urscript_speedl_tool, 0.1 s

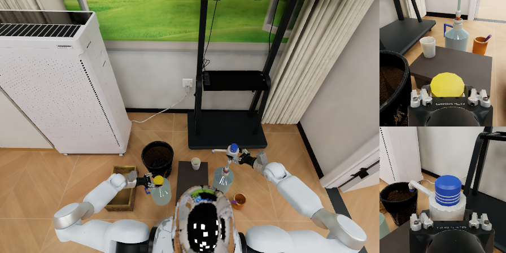R 278 1056 650, -58 48 66, 75 0 66, 68. L -169 1283 561, 77 57 28, 34 1 -94, 66. Camera 1549, 2 78 63, 100 -2 0

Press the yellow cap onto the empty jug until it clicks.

speedl(in_tool([-0.166, 0.003, 0.093, 0.00, 0.00, 0.00]), a=5) # right
rq_move(119) # right
speedl(in_tool([-0.023, -0.001, 0.017, 0.00, 0.00, 0.00]), a=5) # left
rq_move(127) # left
